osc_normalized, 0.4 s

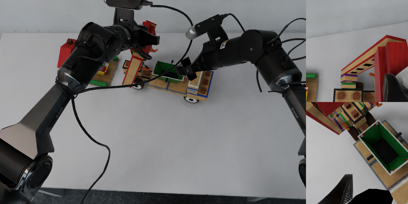R 399 -72 229, 34 51 -79, 61 -76 -23, 94. L 464 67 269, 65 -26 -71, -28 -95 9, 21. Camera 1 -6 849, 41 6 -91, 1 -100 -6

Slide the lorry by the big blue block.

[-0.002, -0.059, -0.016, 0.172, 0.261, -0.327, -0.90, -0.002, -0.002, -0.001, 0.000, 0.000, 0.000, 1.00]
